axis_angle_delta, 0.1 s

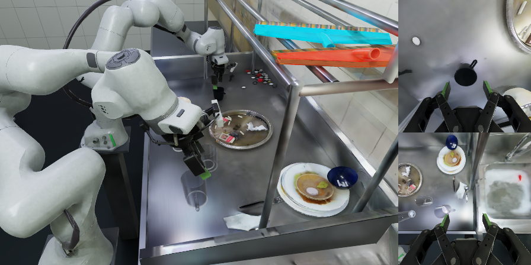R 368 -276 357, 48 1 -88, 2 -100 0, 87. L 594 648 100, 10 1 -99, -50 -87 -6, 87. Camera 284 -774 850, 11 79 -61, 99 -13 1

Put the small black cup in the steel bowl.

right position: 0.0 0.0 0.0; rotation: 0.06 -0.31 0.95 0.1; gripper: 8.7
left position: 0.0 0.0 0.2; rotation: 0.27 -0.96 -0.07 0.1; gripper: 8.8
